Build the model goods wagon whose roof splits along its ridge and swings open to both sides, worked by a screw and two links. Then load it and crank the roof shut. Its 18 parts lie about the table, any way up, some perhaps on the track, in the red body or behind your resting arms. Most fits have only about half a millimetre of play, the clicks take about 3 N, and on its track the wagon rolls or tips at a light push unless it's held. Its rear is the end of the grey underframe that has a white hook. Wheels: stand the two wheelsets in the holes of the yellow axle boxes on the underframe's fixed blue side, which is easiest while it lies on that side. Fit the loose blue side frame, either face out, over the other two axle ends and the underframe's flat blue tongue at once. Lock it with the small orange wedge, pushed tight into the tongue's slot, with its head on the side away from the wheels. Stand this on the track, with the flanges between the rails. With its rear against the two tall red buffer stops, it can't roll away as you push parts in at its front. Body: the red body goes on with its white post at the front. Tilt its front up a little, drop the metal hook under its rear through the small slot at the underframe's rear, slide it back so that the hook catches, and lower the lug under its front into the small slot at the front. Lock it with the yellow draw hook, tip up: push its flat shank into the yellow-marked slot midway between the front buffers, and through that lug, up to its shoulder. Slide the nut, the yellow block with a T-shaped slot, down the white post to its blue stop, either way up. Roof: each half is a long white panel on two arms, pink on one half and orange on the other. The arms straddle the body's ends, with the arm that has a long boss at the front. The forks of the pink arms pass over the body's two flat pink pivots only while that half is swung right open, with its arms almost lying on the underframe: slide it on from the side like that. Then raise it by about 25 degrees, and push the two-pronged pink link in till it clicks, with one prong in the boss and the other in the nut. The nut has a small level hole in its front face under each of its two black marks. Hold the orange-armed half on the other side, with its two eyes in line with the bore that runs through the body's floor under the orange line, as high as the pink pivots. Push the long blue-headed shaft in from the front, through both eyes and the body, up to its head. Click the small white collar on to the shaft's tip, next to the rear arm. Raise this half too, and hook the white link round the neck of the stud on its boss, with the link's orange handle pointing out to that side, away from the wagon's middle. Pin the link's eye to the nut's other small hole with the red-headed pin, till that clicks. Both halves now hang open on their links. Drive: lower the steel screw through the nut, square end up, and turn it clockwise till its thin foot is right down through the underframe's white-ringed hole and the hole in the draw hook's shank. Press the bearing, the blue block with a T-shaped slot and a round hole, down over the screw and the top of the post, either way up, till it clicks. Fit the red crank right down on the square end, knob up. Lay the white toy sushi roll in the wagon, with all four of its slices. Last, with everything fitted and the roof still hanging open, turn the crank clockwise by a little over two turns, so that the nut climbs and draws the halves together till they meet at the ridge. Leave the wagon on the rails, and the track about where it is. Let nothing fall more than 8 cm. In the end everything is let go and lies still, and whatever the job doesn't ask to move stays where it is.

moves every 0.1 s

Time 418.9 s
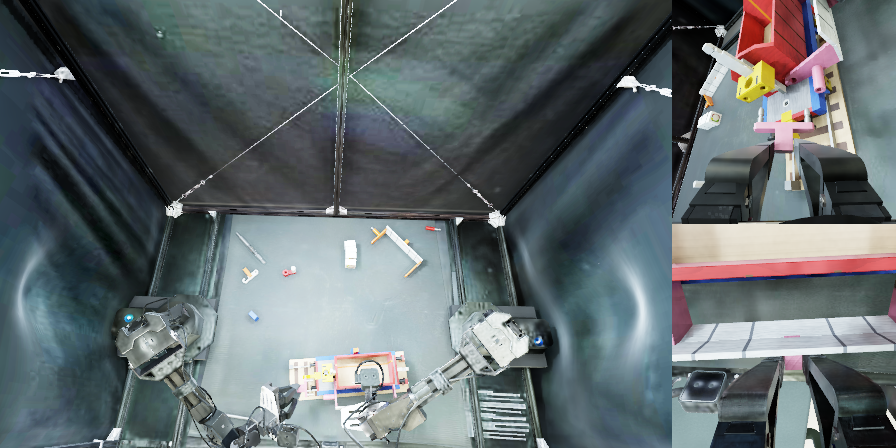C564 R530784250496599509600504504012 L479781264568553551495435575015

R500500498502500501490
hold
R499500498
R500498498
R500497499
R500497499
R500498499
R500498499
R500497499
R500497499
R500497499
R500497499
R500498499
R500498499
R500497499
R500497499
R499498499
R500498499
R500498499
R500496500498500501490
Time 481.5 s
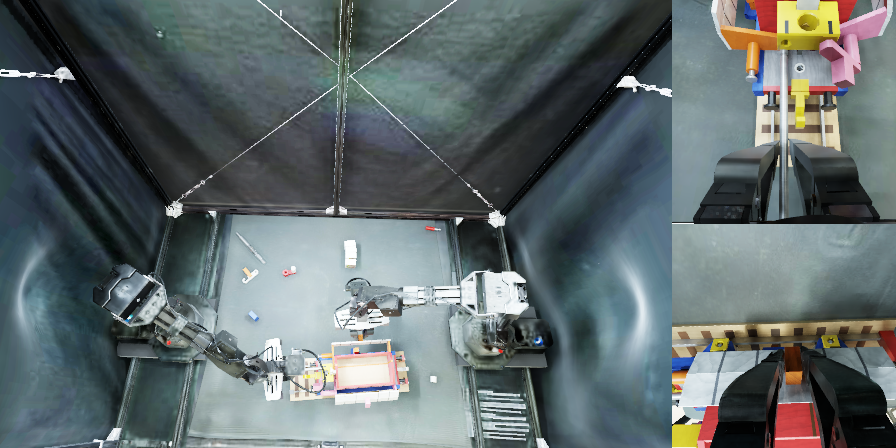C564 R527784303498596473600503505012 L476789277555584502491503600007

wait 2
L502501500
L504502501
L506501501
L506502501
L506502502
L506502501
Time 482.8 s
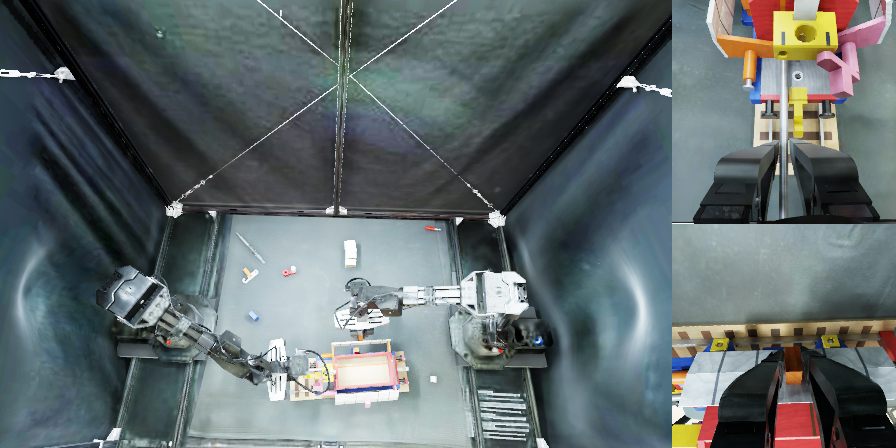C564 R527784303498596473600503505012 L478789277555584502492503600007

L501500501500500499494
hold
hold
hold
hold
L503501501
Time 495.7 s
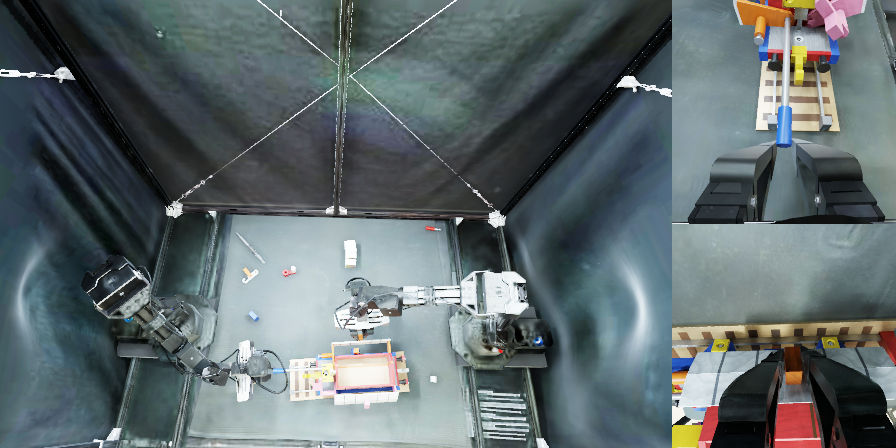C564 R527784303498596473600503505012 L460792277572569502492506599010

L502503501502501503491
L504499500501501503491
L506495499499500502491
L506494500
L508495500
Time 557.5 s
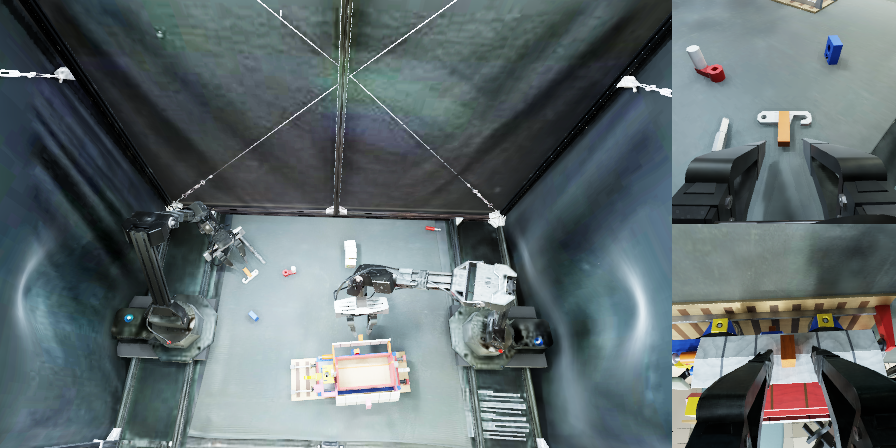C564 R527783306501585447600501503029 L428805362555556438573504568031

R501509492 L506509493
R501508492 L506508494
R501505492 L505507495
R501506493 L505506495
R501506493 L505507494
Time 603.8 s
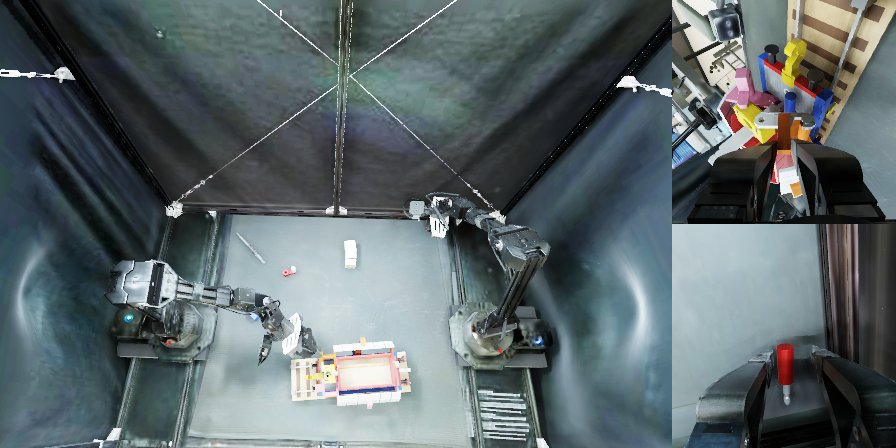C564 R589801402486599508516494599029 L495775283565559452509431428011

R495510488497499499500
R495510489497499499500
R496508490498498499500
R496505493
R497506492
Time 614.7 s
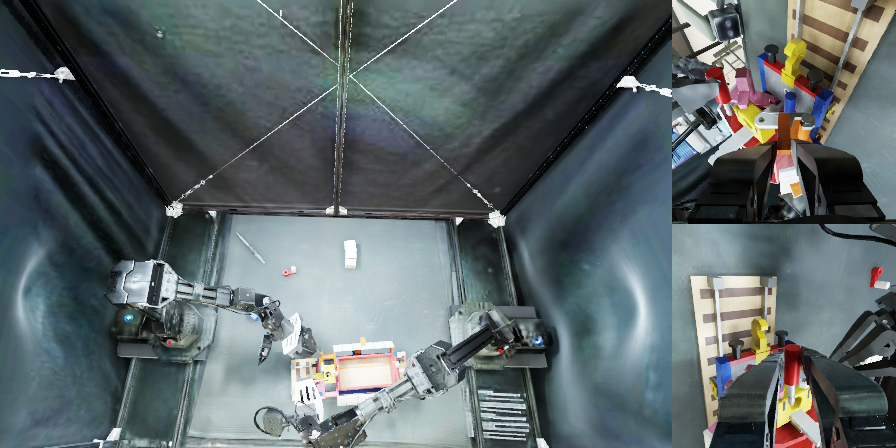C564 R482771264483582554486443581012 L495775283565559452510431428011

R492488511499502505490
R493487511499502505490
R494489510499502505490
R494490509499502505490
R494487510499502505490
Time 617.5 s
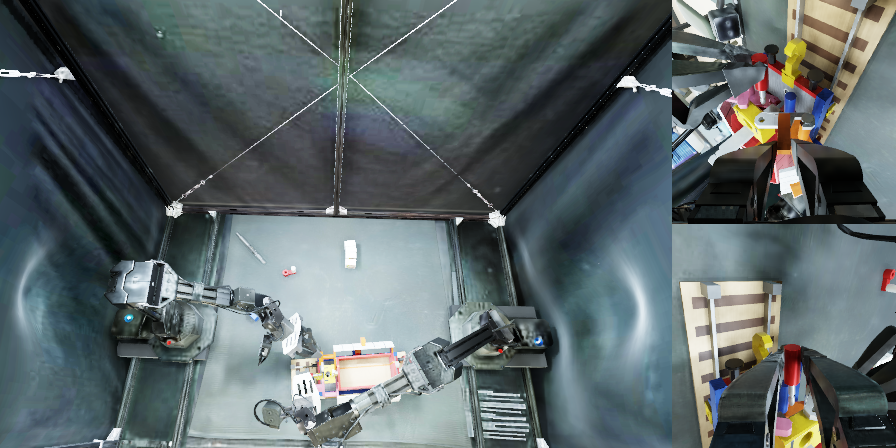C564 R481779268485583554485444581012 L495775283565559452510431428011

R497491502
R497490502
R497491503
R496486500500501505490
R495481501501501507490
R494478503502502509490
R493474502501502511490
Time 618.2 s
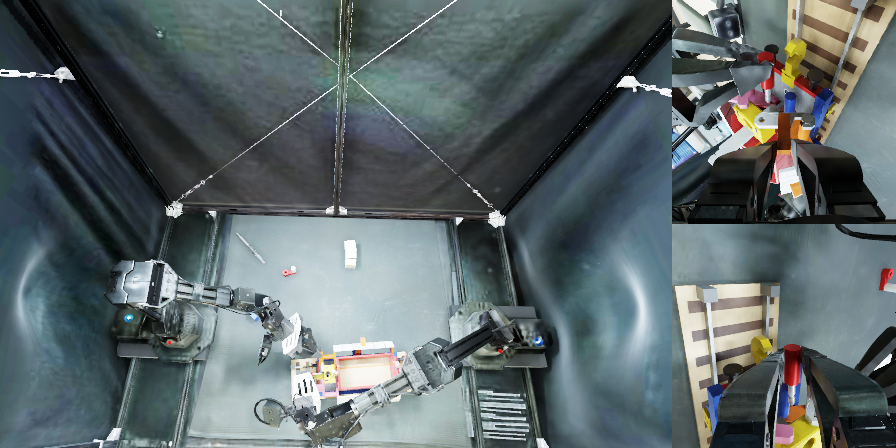C564 R481780269484581556487442580012 L495775283565559452510431428011

R492472504501502510490
R492470506500503510490
R493473506500502508490
R494472507500502507490
R495473508500501506490
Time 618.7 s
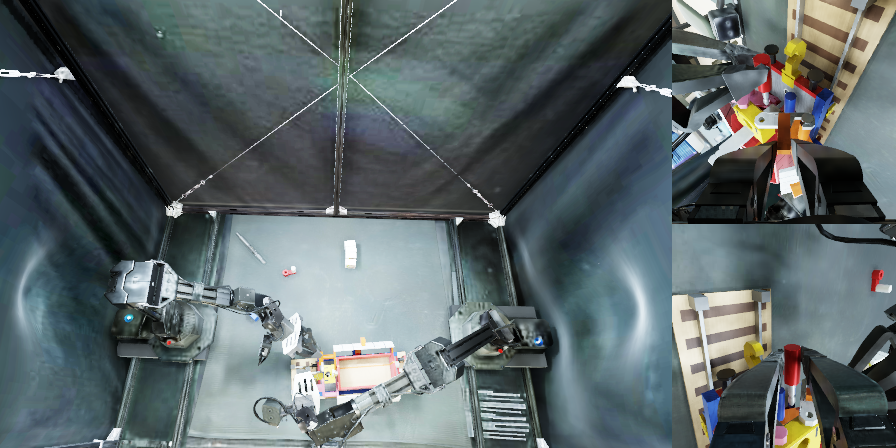C564 R480778270481580557490441580012 L495775283565559452510431428011

R495473510500501505490
R495472511499501505490
R495474510499501506490
R495475508499501506490
R495478503499501505490
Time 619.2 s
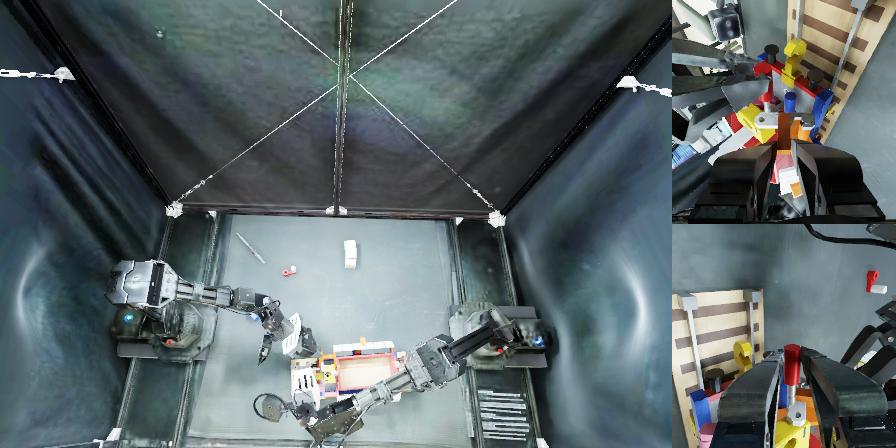C564 R480776272481580557490441580012 L495775283565559452509431428011

R496481500499501505490
R496481501499501505490
R495480501499502505490
R495480501499501505490
R495481502499501505490
R495482501500501505490
R496482501500501505490
R496481501500501505490
R495482501499501505490
R495482503500501505490
R495482502500501505490
R496482502500501505490
R496482501499501505490
R496482501499501505490
R496482502500501505490
R496482502500501505490
R496482502500501505490
R496482503500502505490
R496482501499501505490
R496482501499501505490
R496482502499501504490
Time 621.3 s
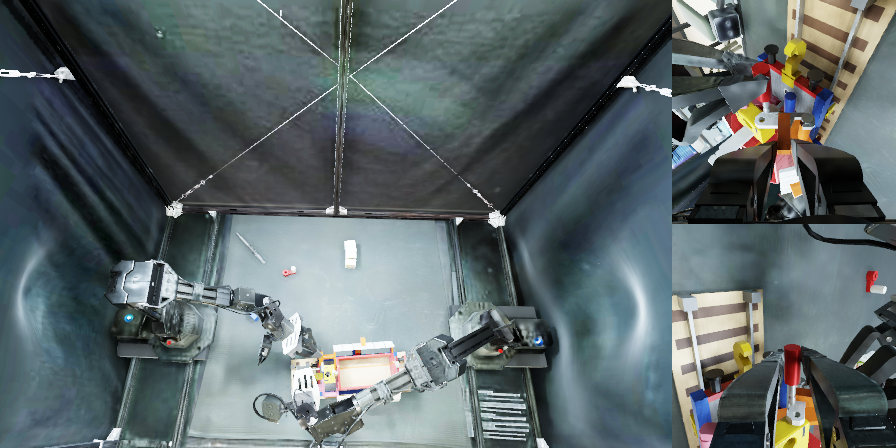C564 R480776272481580557491441580012 L495775283565559452510431428011

R496481502500501505490
R496482502500501505490
R496482502500501504490
R497482502500501504490
R496482502500501505490
R495482501499501505490
R495481501499501505490
R496482502500501505490
R496481501500501505490
R496482502500501505490
R495482501499501505490
R496482502499501505490
R496482502500501505490
R496481502500501505490
R496481502500501505490
R496481502499502505490
R496481503499502505490
R496482501499501504490
R496481502500501505490
R495480501500501505490
R495481502500501505490
R495481502499501505490
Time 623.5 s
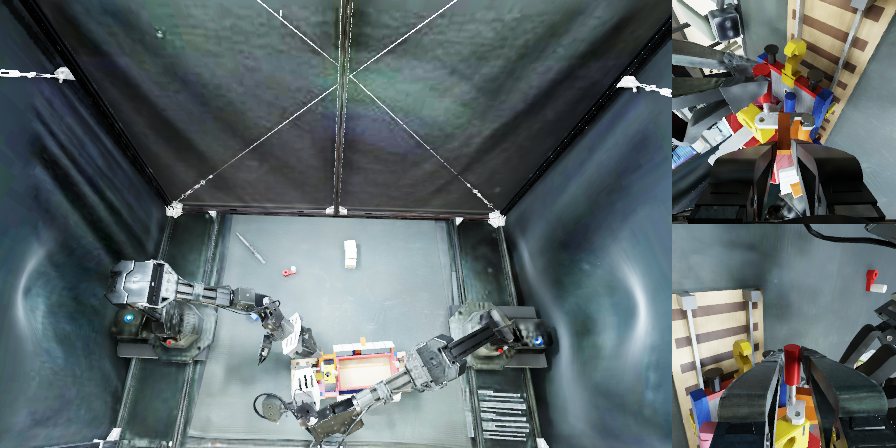C564 R480776272481580557490441580012 L495775283565559452510431428011

R495481501499501505490
R495481501499501505490
R495480502499501505490
R495481501499501505490
R496478501499501506490
R496475501499501506490
R496474500498502507490
R496472501498502507490
R496471501498502507490
R497472501498502507490
R497474501498502507490
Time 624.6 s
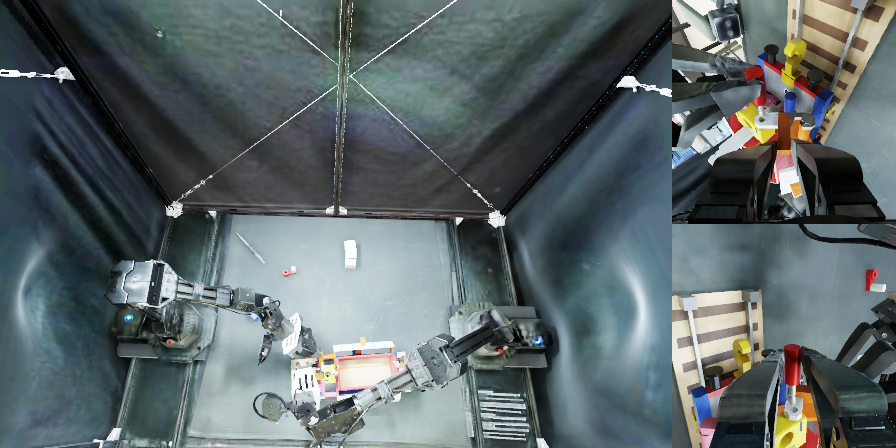C564 R480774272480580556492442581012 L495775283565559452510431428011

R496475502499502507490
R496478502499501506490
R496480502500501505490
R495479503500501505490
R496479501500501505490
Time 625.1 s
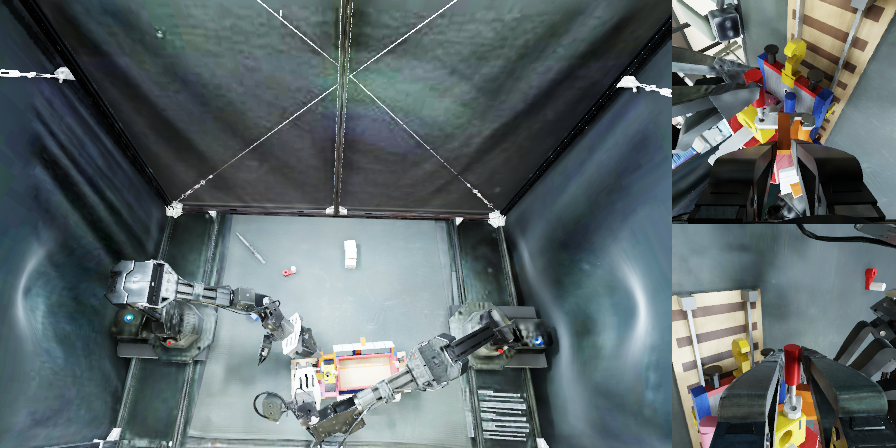C564 R480774272480580556493442581012 L495775283565559452510431428011

R495479501499501505490
R495480502499501505490
R495480502499501505490
R495480501499501505490
R495480501500500505490
R495479501499501506490
R495480501499501505490
R495480501499501505490
R495481501499501505490
R495480501499501505490
R495480500499500505490
R495480500500500505490
R495480501500501505490
R495480501499501505490
R495480502499501506490
R495481502499501505490
R495481502500501505490
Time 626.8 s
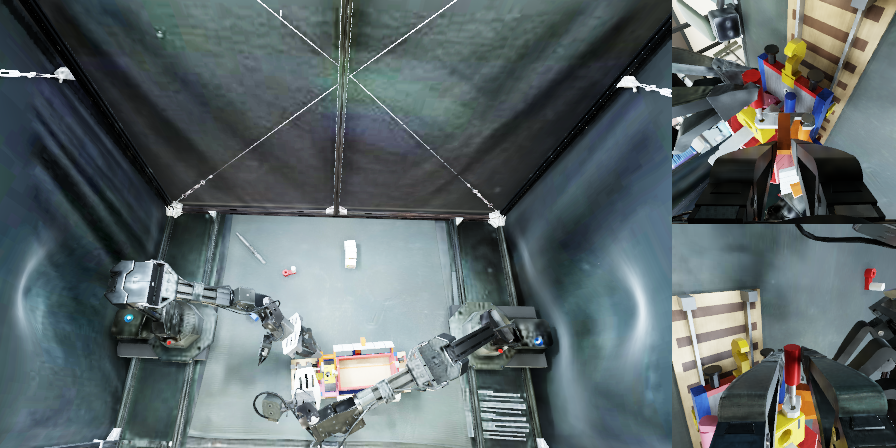C564 R480773272480580556493442581012 L495775283565559452509431428011

R496481502500501505490
R495481501499501505490
R496480501499501505490
R496481502500501505490
R496481502500501505490
R498479500499500505490
R500478500499500506490
R501477500499501506490
R502477499499501506490
R502478499499501505490
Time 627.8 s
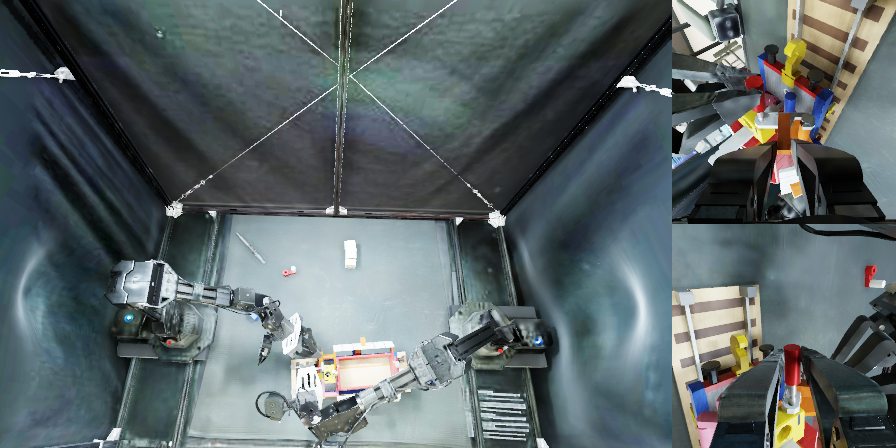C564 R482774272480580556493442581012 L495775283565559452509431428011

R502478499499500506490
R501478500498501506490
R501478499498501506490
R500478500499501505490
R498478500499500505490
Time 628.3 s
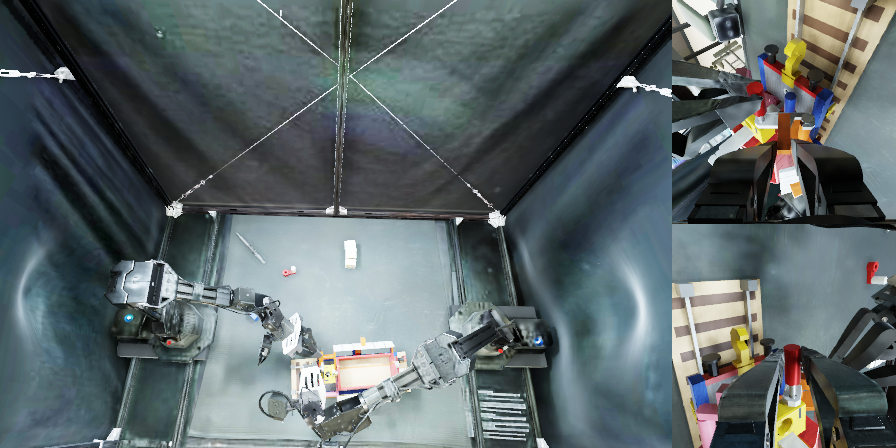C564 R484774272480581556493442581012 L495775283565559452510431428011

R497479501500501505490
R496480502500501505490
R496480503500501505490
R495480502500501505490
R496480502500501505490
R496480502500501505490
R495480502500501505490
R495480502500501505490
R495480502500500505490
R495480502500501505490
R495480502500501505490
R495479502500501506490
R495481503500501505490
R495480502500501505490
R496480502500501505490
R500500500500500500490
R500500500
hold
R499496500
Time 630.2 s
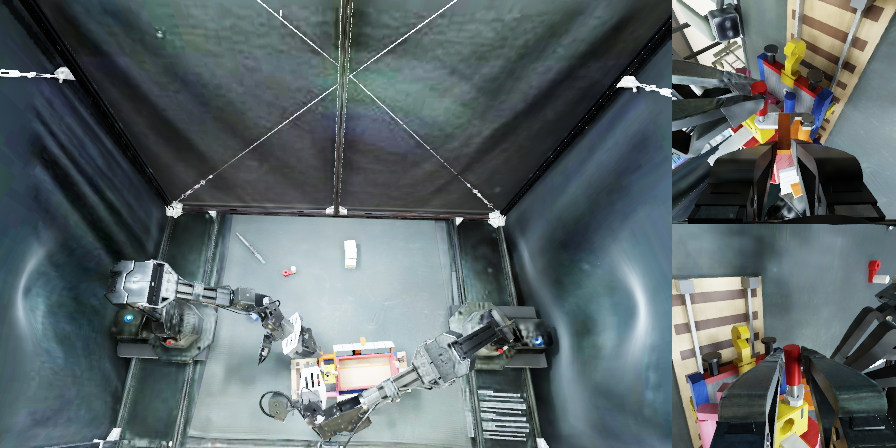C564 R484775272481581556492442581012 L495775283565560452510432428010

R499495500
R499496500
R499492500
R498488500500501503490
R497487500499501504490
R497487500500500504490
R498487500500500504490
R498486501500501504490
R498484501499501504490
R498484501499501504490
R497482500499501505490
R497482501499501505490
R497480500499501505490
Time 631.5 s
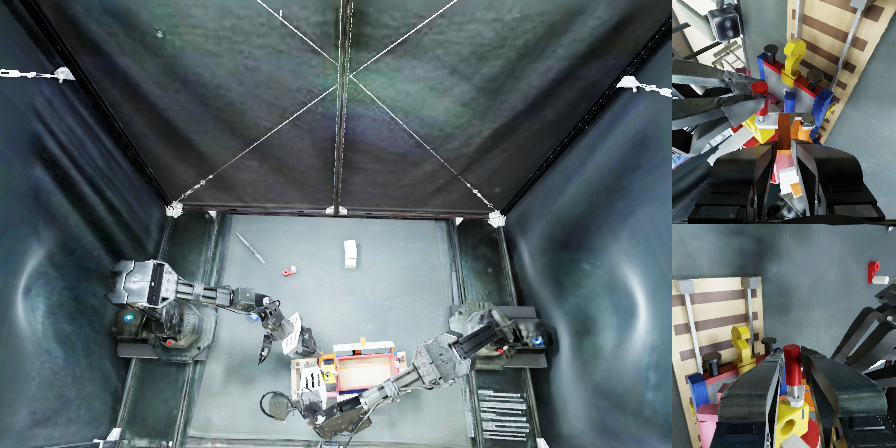C564 R484775272480580556492442581012 L495775283565559452510431428010

R498480499499500505490
R498479498499500505490
R497480499499501505490
R497482500499501504490
R497483500500501504490
R496483501500501504490
R496482500499501504490
R496483500499501504490
R496484501500501504490
R496484501500501504490
R496483500499501504490
R496484499499501504490
R496483500500501504490
R496484500500501504490
R496483500500501504490
R496483501500501504490
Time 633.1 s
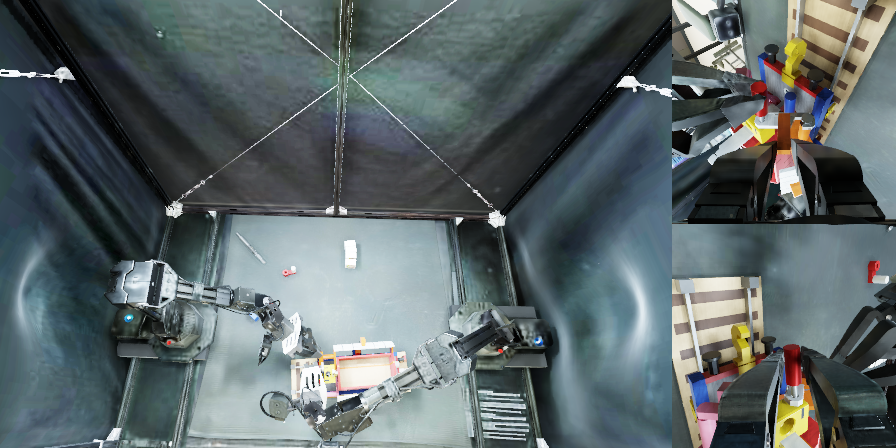C564 R484774272480581556493442581012 L495775283565559452510431428010

R496484500500500504490
R496484500500500504490
R496484501500501504490
R497483501500501504490
R497482501499500504490
R498481500499500505490
R499481498499500505490
R500481497499500505490
R500481498500501504490
R500481499500501504490
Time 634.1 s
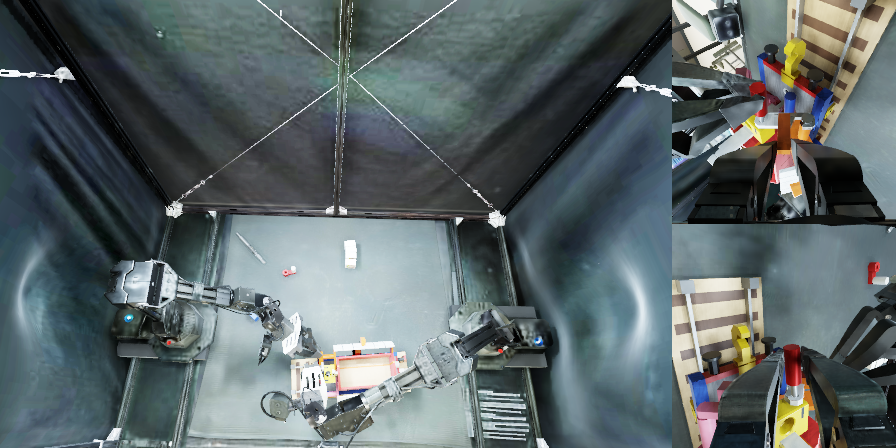C564 R484774272479581555493442581012 L495775283565559452510431428010

R501481499500501504490
R501481498500500504490
R502481499499501503490
R501482499499501503490
R501481499499501504490
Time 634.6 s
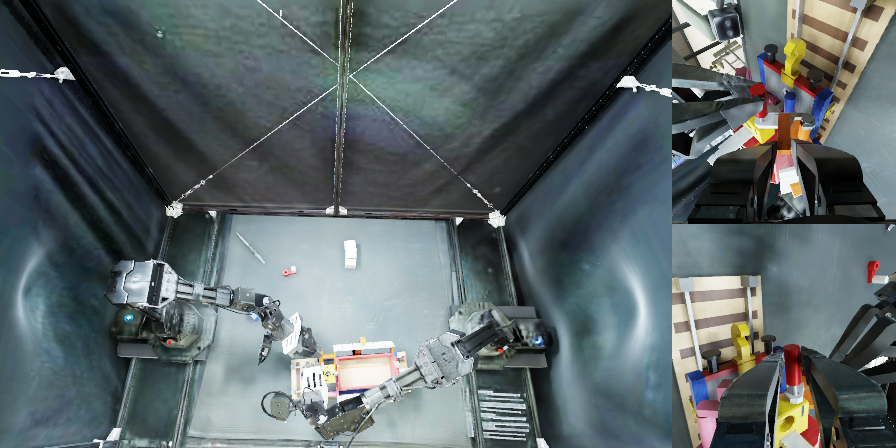C564 R485774272479580556493442581012 L495775283565559452510431428010

R501481498499500504490
R501480499499500504490
R500481498499500504490
R500481499499501504490
R500481498499501504490
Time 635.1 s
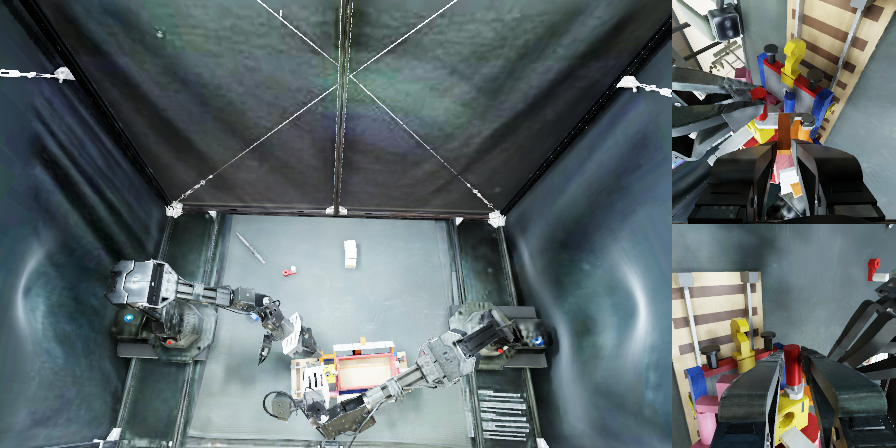C564 R486774272480581556493442581012 L495775283565559452510431428010

R500482499500501504490
R500480499499501505490
R501481499499501504490
R501480498499500504490
R501482499500500504490
R501480499500500504490
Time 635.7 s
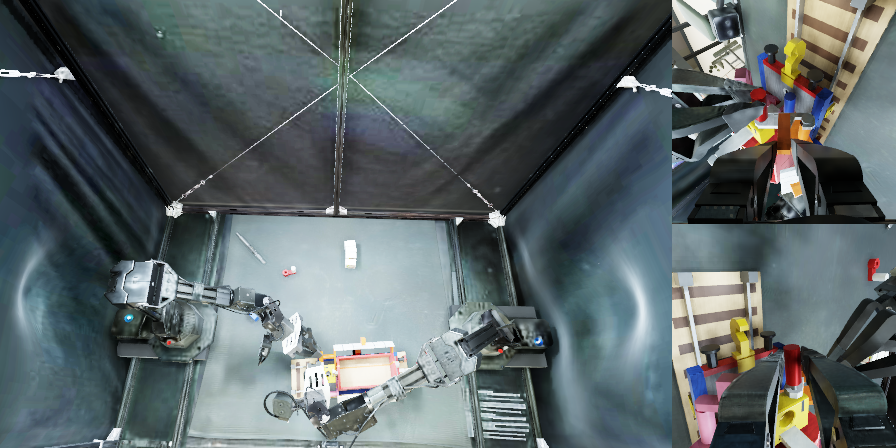C564 R486774272479580556493442581012 L495775283565559452510431428010

R501481499500501503490
R500482499500501503490
R500484500
R499484500499501503490
R500484501499501503490
R500484500
R500484500499501503490
R499484501500502503490
R500484500
R500484500
R499484501
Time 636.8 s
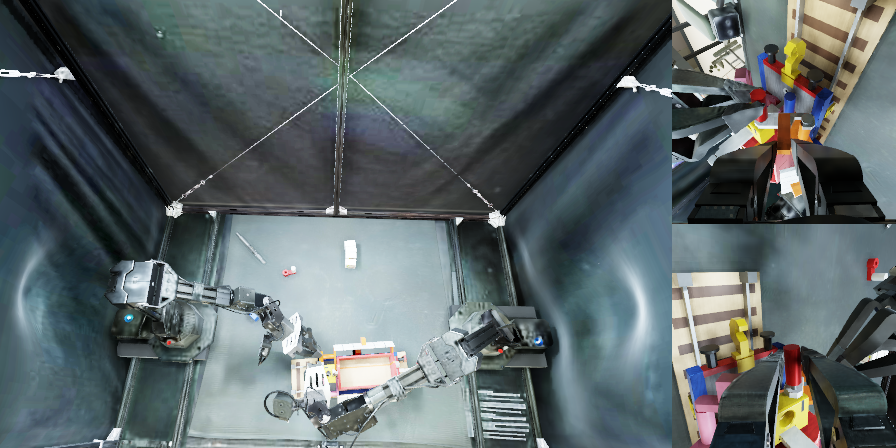C564 R486774272479580556494442581012 L495775283565559452510431428011

R500486500
R500486500
R499485501
R499485501
R500485500
R500485500
R499485501
R500485500
R499485501
R499485501
R499485500
R499485501
R500486500
R499484500
R499485501
R500487500
R499487500
R499486501
R499486500
R499487501
R499486500
R498486500
R499487500
R499486500
R499486500
R498487500
R499485500
R500484500
R500484499499500503490 L501501500
R501485498499499503490 L502502500
R501485499 L502502500
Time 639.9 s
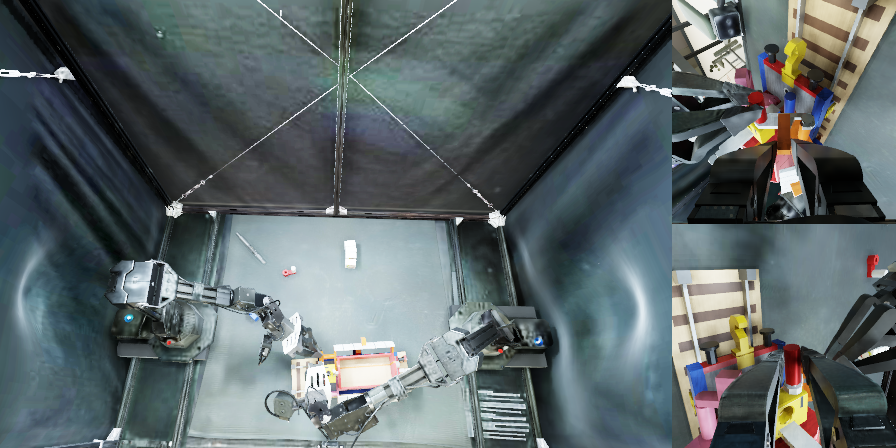C564 R487773272479581555494442582012 L495775283565559452510431428011

R500486498 L502502500
R501486500 L501503500
R501486499 L501503500
R501486498 L501503500
R501487499 L501503500
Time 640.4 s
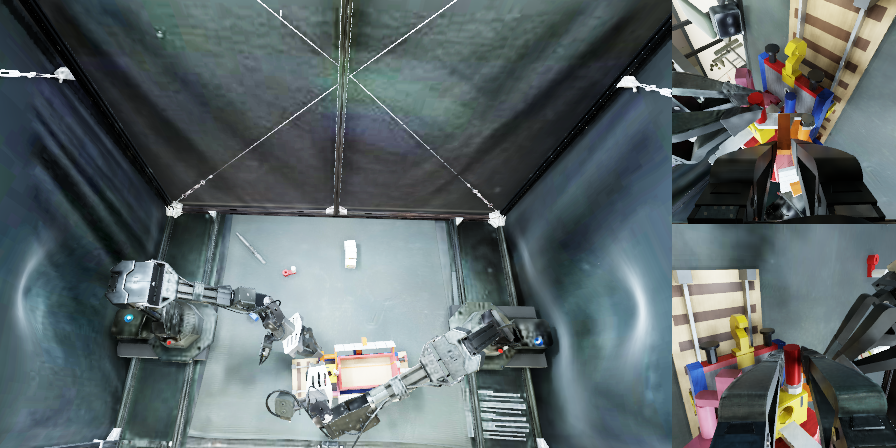C564 R488773272479581555494443582012 L495775283565559452510431429011

R501486499 L501503500
R500486500 L501502500
R500487499 L500502500
R501487499 L500502500
R501488498 L499502500
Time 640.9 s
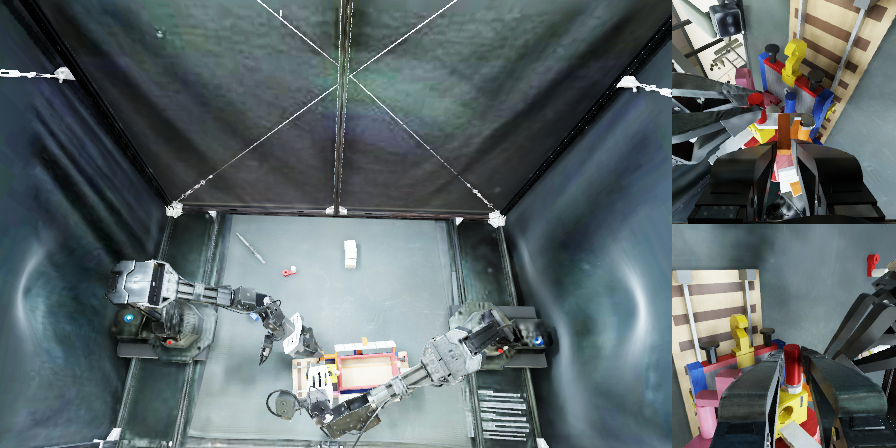C564 R488773272479581555494443582012 L496775283565559452510431429010

R500487499 L498502500
R500489500 L498502500
R499490501501500501490 L498502499
R499489501 L498502500
R499489500 L498503500
R499490500 L498502500
R499491500 L498503500
R499490501 L498503500
R499491501 L498503500
R499490501 L498503500
R499491501 L498503500
R499490501 L498503500
R499491501 L498502500
R499490501 L498503499
R499490501 L498502500
R499490501 L498503500
R499491500 L498503500
R498490501 L498503500
R499491501 L498503500
R499491501 L498503500
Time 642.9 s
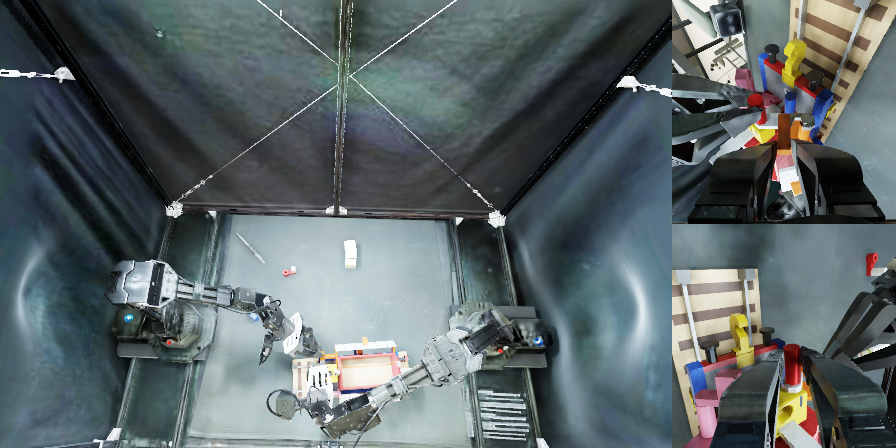C564 R488772272479581555494443582012 L496775283565559452510431428010

R498492501501500502514 L498503500500500500514
R499491501501500502510 L498503500500501500511
R498492500500500502507 L498503500500500500508
R497494499
R497496499 L500501501
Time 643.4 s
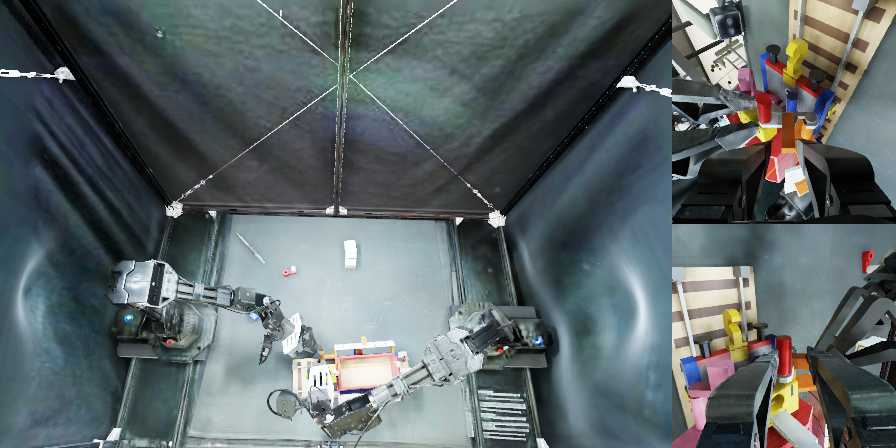C564 R489771273479580556495442581021 L495775283565558452509431428021

R497496499 L499502501
R496496499
R496496499 L499502501
R497497498
R497497498
R496497499
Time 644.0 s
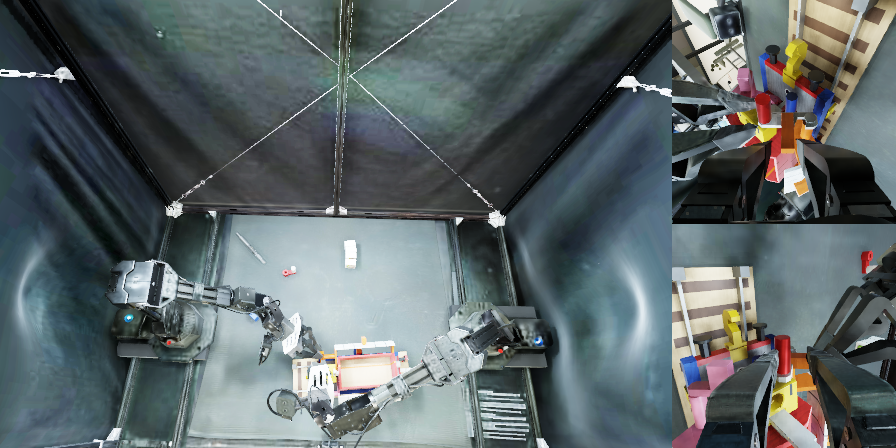C564 R489771273479580556495442581021 L495775283565558452509431428021

R496497498
R497497498
R496497499
R496497499
R496497499
R496497499
R496498499
R497497499
R498498498
R498497500
R498498500
R498498500
R498498499
R498497499
R498498500
R498498500
R498499500
R498498500
R498499500
R498500497 L496497502
R499502494 L492494506
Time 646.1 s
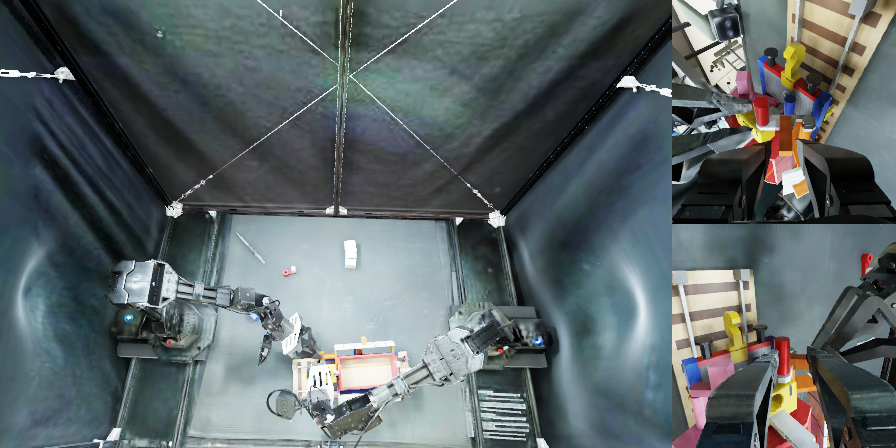C564 R488770273478580556495442581021 L495776283565559452509431428021

R500502494 L491490507
R501504493 L491488508
R502503492501499499500 L491489507
R501500493 L492489508
R501495492 L492490508
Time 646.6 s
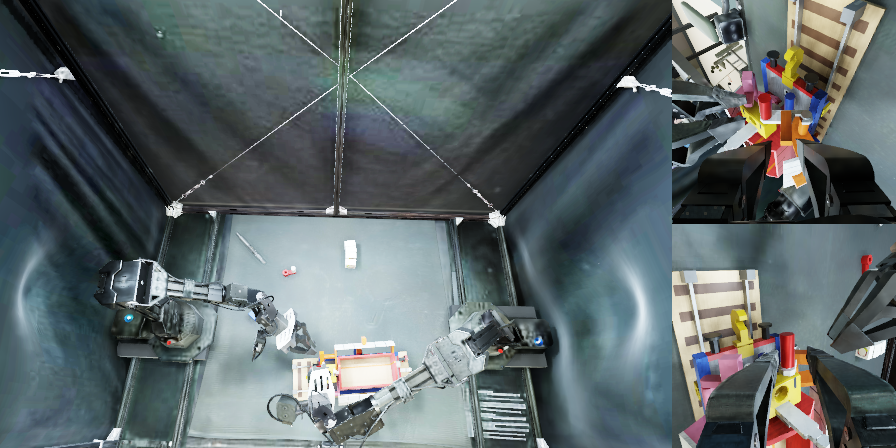C564 R489768270477580555495442582021 L490772286565559452509431428021

R501492494500500500500 L493491507
R501494496 L494493505
R502495495 L497495503
R502495493 L499496503
R501497494 L500497502
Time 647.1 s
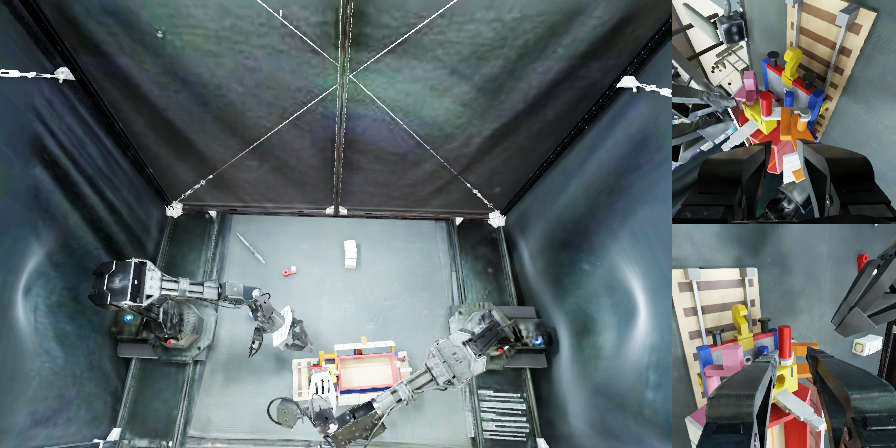C564 R490765268477580556495442581021 L489771287565559452509431428021

R501497494 L501497502
R501496495 L502498501
R501497496 L502498500
R501500496 L502498500
R500501498 L502498501
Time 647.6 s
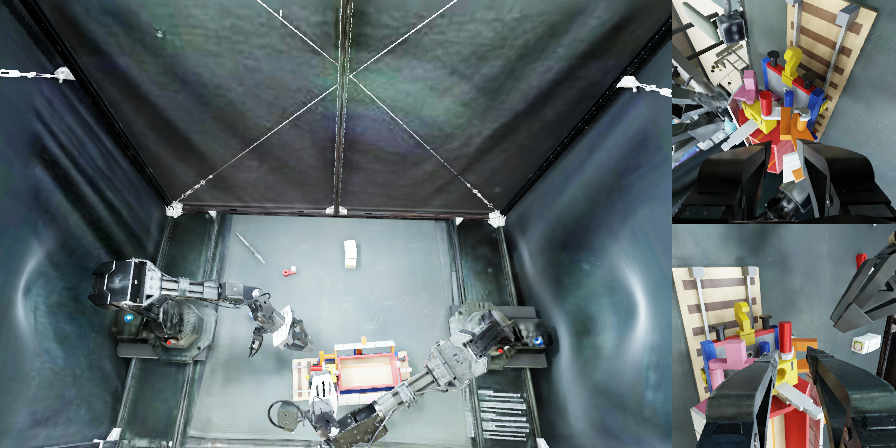C564 R490764267477580555495442581021 L489771287565559452509431428021

R500504500 L501498501
R500507501 L502498501
R500507502 L502498500
R501505502 L501498500
R501505502 L502498501
R501504502 L502498501
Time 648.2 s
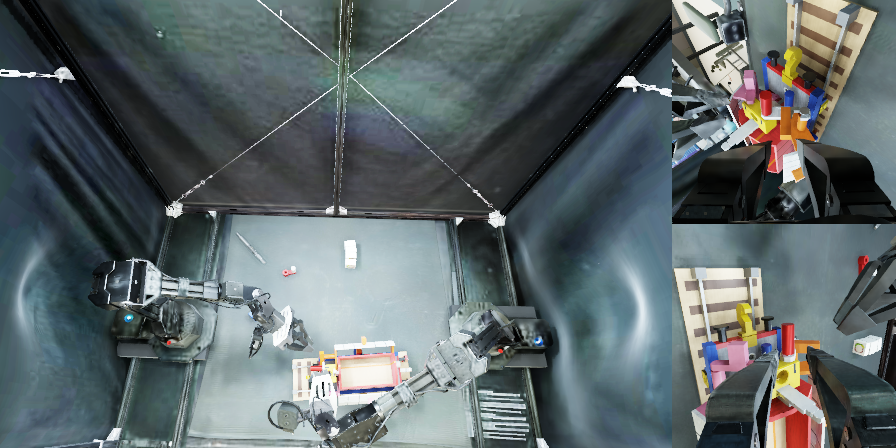C564 R490765266477580555495442582021 L489771287565559452509431428021

R501504502 L502498501
R501503502 L502498500
R501503502 L502498500
R501504503 L502498501
R501504503
R501503502 L502498501
R501503503 L502498500
R501504502 L502498500
R501503502 L502498500
R501503502 L501498501
R501504502 L502498501
R501503502
R501503502 L502498501
R501502502 L501498500
R501504503 L502498500
R501504503
R501504503 L502498501
R506493499 L502498501
R511483496
R517476492
R521473489 L502498500
R529479489498497501500 L502498500
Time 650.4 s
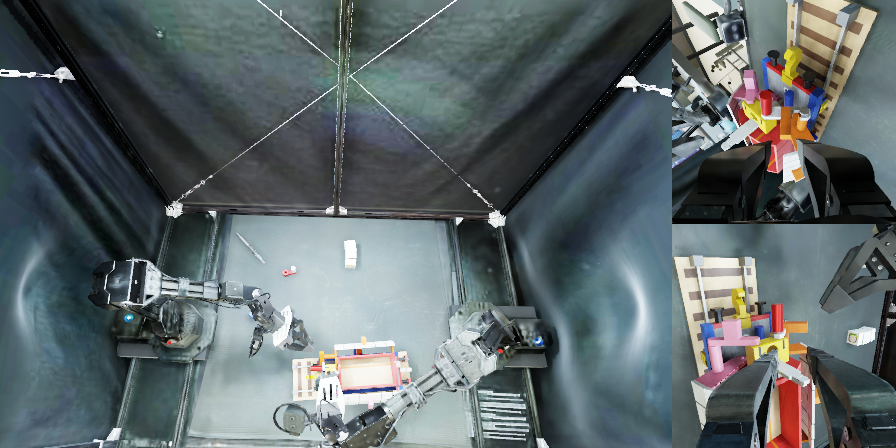C564 R495756264477580555495443582021 L489771287565559452509431428021

R536485492497495502500
R538489493497494503500 L502498501
R539493496496494503500 L497500497500500500494
R541497497495494503500 L494502494500500500494
R542498499494494503500 L491502491
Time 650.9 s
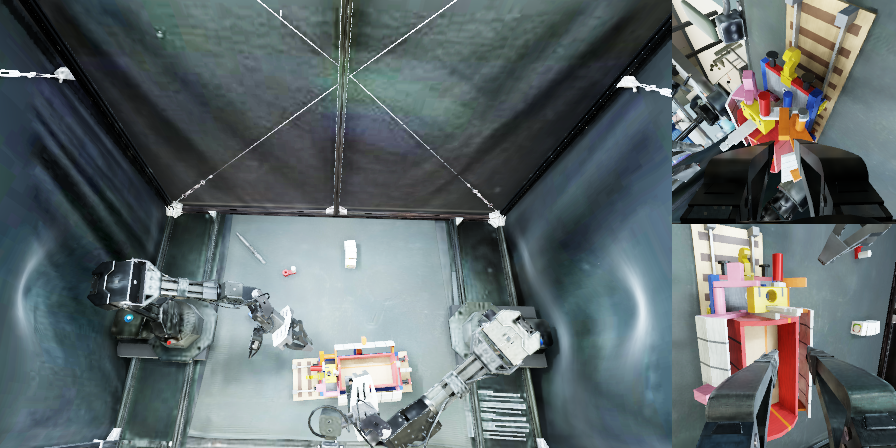C564 R513750263468582547492448585021 L488771287565559452510431428015

R528502499496496502500 L492501491
R528504500495496502500 L492502490500501500494
R533507502494495503500 L490503490500501500494
R540506502493494504500 L489503488
R528507500496496502500 L492501491
